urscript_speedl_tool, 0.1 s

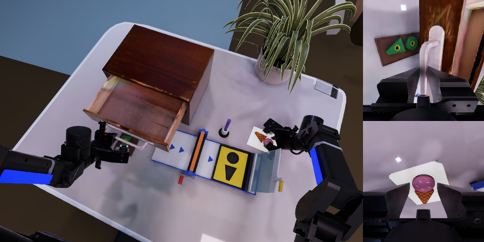R 347 787 232, -26 93 27, -74 -1 -67, 48. L -251 655 219, 27 71 65, 28 -71 65, 13. Camera 803, -2 92 39, 100 2 0

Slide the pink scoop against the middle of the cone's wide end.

speedl(in_tool([0.004, -0.007, -0.060, 0.00, 0.00, 0.00]), a=5) # right
rq_move(103) # right
speedl(in_tool([0.007, 0.003, 0.000, -0.02, -0.04, 0.03]), a=5) # left
rq_move(154) # left
